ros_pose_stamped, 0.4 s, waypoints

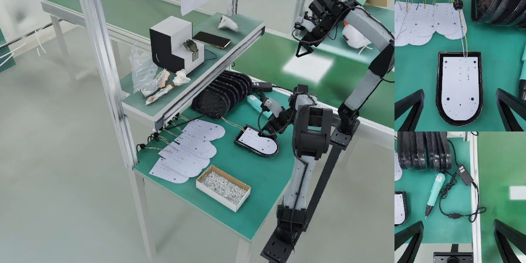R 281 -352 302, 46 3 -89, 1 -100 -2, 98. L 256 -13 124, 66 4 -75, 7 -100 1, 97. Camera -85 952 1059, 41 -59 -70, -82 -58 0
right_pose: {position: {x: 0.2809, y: -0.3516, z: 0.3023}, orientation: {x: -0.972, y: -0.003, z: -0.237, w: 0.012}}
right_gripper: {position: 0.0981}
left_pose: {position: {x: 0.2564, y: -0.0133, z: 0.1245}, orientation: {x: -0.935, y: -0.036, z: -0.353, w: 0.010}}
left_gripper: {position: 0.0973}

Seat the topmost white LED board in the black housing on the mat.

finished: true
